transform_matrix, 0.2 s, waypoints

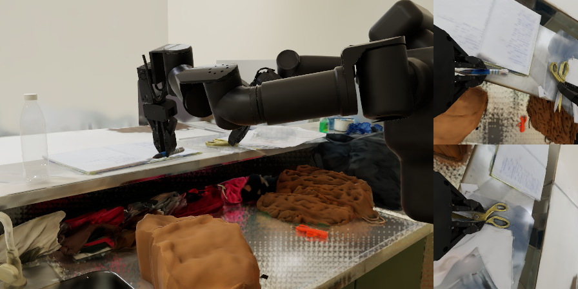R 686 -46 255, 51 14 -85, 27 -96 1, 21. L 634 279 269, 15 -24 -96, -95 -32 -7, 16. Camera -363 936 520, 75 -64 -19, -65 -76 1
right matrix: 0.813 0.272 0.515 0.686 0.234 -0.962 0.140 -0.046 0.533 0.007 -0.846 0.255; gripper: 0.021
left matrix: 0.286 -0.946 0.152 0.634 -0.919 -0.316 -0.235 0.279 0.271 -0.073 -0.960 0.269; gripper: 0.016

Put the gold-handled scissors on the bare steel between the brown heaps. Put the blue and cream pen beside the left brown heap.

right matrix: 0.813 0.273 0.515 0.686 0.233 -0.962 0.141 -0.046 0.534 0.005 -0.846 0.255; gripper: 0.000
left matrix: 0.149 -0.978 0.144 0.605 -0.951 -0.182 -0.252 0.263 0.272 -0.099 -0.957 0.312; gripper: 0.000
